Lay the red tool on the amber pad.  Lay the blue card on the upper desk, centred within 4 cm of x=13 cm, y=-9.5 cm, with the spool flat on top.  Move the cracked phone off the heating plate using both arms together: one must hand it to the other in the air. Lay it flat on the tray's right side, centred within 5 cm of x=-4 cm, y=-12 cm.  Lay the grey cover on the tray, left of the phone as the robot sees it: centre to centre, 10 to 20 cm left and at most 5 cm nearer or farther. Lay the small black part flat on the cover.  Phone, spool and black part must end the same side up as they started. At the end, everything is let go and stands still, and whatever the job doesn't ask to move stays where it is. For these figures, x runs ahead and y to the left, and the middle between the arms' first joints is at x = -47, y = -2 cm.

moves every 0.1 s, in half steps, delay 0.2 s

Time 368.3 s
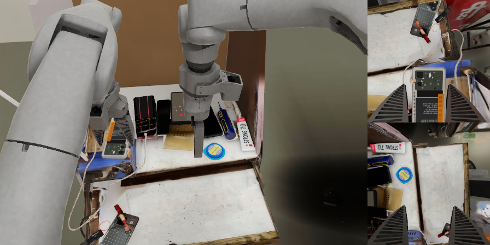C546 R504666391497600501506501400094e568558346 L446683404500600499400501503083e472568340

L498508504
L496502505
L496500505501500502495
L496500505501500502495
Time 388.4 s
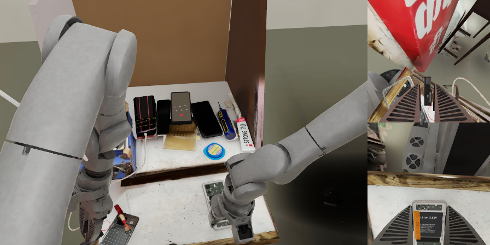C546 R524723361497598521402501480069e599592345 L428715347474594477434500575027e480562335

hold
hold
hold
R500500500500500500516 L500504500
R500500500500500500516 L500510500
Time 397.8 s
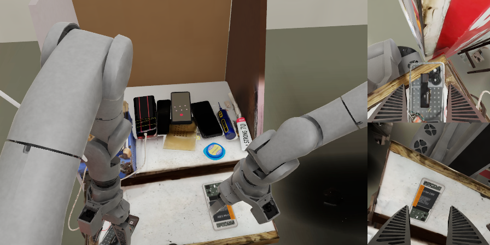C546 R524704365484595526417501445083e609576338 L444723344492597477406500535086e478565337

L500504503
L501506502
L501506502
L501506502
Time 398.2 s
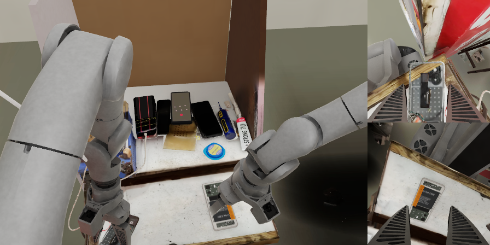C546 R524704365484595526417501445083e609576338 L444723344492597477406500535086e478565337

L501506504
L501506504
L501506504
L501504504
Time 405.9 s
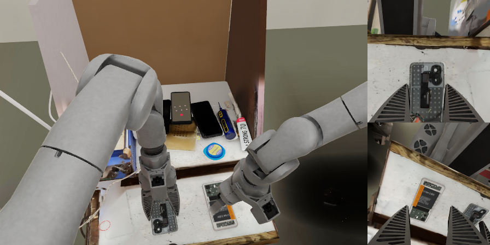C546 R524704365484595526417501445083e609576338 L479723367505597476402501482077e483582338

hold
hold
L498494501
L500490500
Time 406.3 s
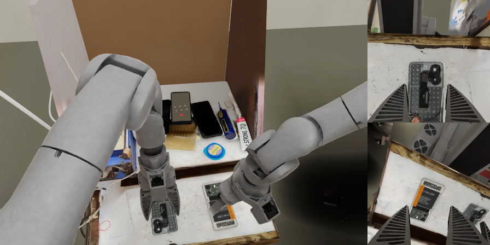C546 R524704365484595526417501445083e609576338 L478723367505597476402500481081e483582338

L500482500
L502476499
L505478496
L505484496
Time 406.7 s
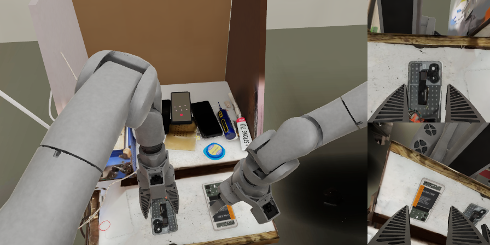C546 R524704365484595526417501445083e609576338 L478720368504597477402500481081e484580338

L504492495
L504496495
L504498495
L504498495
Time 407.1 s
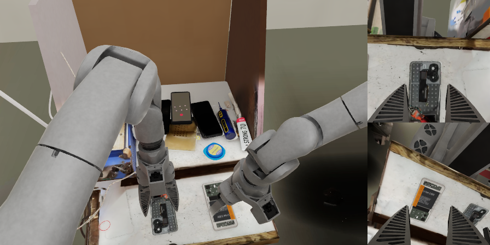C546 R524704365484595526417501445083e609576338 L478719368504597477402500481081e484578337

L504498495
L504500495
L502500496
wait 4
L492486509e497492500
L470448534507500502500e494460495
L443398567518500504500e489416485
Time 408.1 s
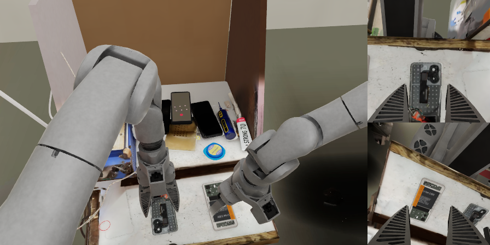C546 R524704365484595526417501445083e609576338 L478718367505597476402500482081e484574337

L426352582526498505500e489380471
L420324584529496506500e487364455
L423316571531496505500e486366441
L434328549528496504500e489378434
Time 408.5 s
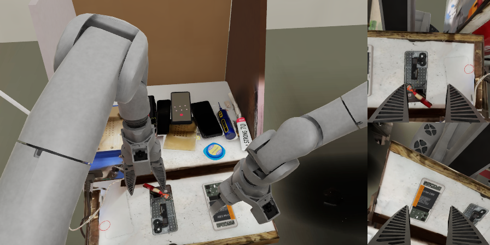C546 R524704365484595526417501445083e609576338 L465693380501599489402499482081e482559332

L451360531524498502500e489404438
L471410521516498501500e492440456
L489460513507498500500e496474481
L496488505
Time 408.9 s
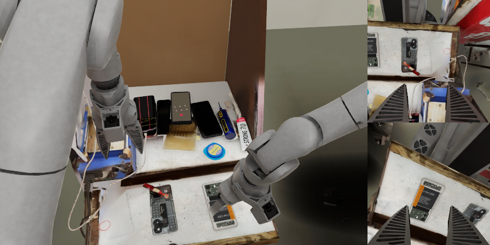C546 R524704365484595526417501445083e609576338 L455668385499600502402499480081e480541323

hold
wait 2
R486502505502498499495
R475504511503494500495
R454510519501488502494
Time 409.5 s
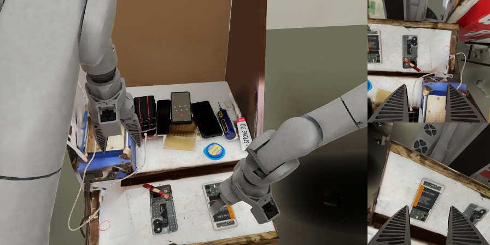C546 R523704366484595527417502444081e607576339 L454665386499600504402500480081e480538321

R436512525502484503494
R449512518501486502494
R450512517501484502494
R439512522502482503494
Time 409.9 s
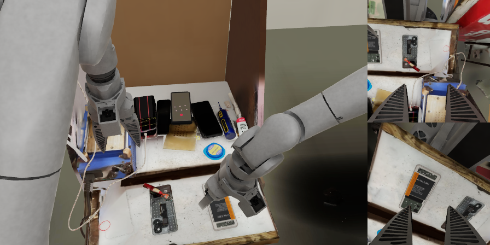C546 R513705370480594527422501438071e601577343 L454665386499600504402500480081e480538321

R443512520502484503494e464526519
R443514520501484502494e464528519
R438516521501482502494
R444516519502484503494
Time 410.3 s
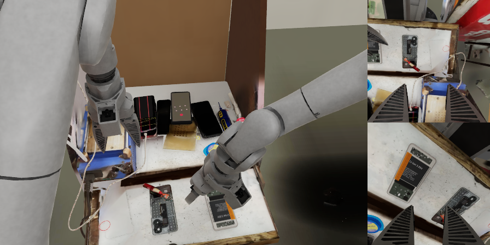C546 R501706376475593526429501429061e593580347 L454665386499600504402500480081e480538321

R443514520502484503494
R435514523502482503494
R441512521501484502494
R452512516501486502494
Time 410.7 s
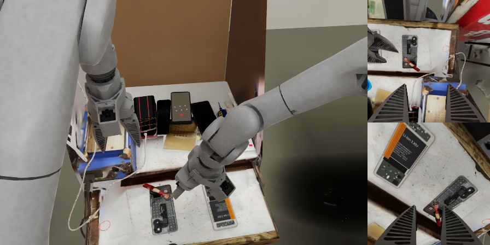C546 R491708380470592525437501423052e586583350 L454665386499600504402500480081e480538321

R458510514501488502494
R463510510501490502494
R470508507501492502494e481522504
R476506505501492502494e487520502
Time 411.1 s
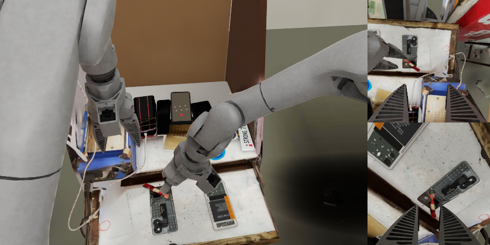C546 R480709385467591523445501417041e578585351 L454665386499600504402500480081e480538321

R486508501500496500494
R487506502500496500500
R487506502
R488506501
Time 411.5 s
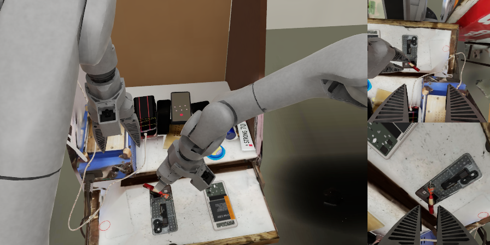C546 R477710386465591523448501415032e576587352 L454665386499600504402500480081e480538321

R488504501500496500500
R488504501
R488504501
R492504499500496500500
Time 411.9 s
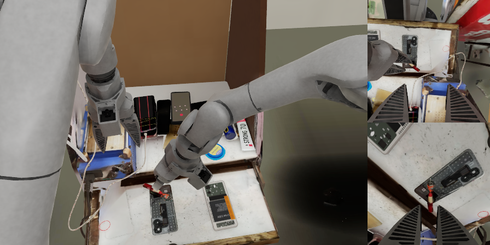C546 R475710387465591523449502414032e574588352 L454665386499600504402500480081e480538321

R495504496
R499504498
R500504497
R500504497
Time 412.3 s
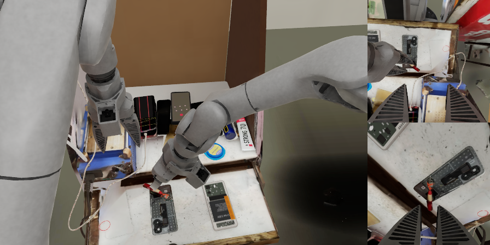C546 R474710387464591522450502413032e573588352 L454665386499600504402500480081e480538321

R500504497
hold
hold
hold
hold
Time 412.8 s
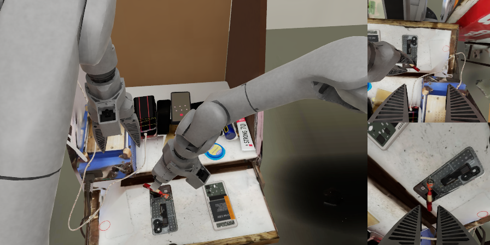C546 R474711387465591522450502413032e573589352 L454665386499600504402500480081e480538321

R500510500
R500520500
R500536500
R497546500
R497542500
R496534498
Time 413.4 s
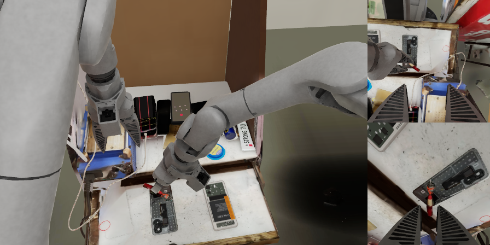C546 R474717387465591522451502413032e572592352 L454665386499600504402500480081e480538321

R496522501
R497514500
R498506501
hold
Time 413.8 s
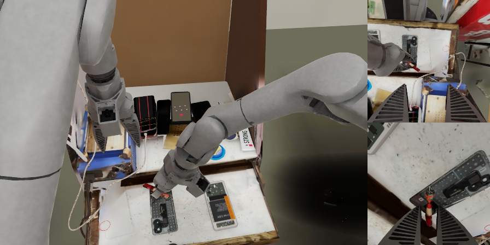C546 R474722387465591522451502413032e571596352 L454665386499600504402500480081e480538321

R498498504501502502495
R498498504501502502495
R500500500500500500494
R500500500500500500494
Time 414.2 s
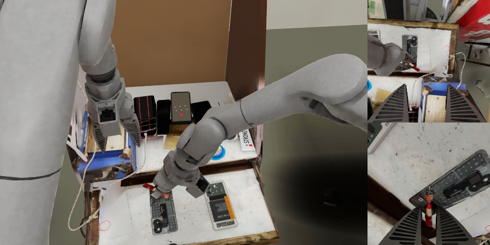C546 R473722387464591522450502413028e571596352 L454665386499600504402500480081e480538321

R500500500500500500494
R500500500500500500494
R500500500500500500494
R500500500500500500494
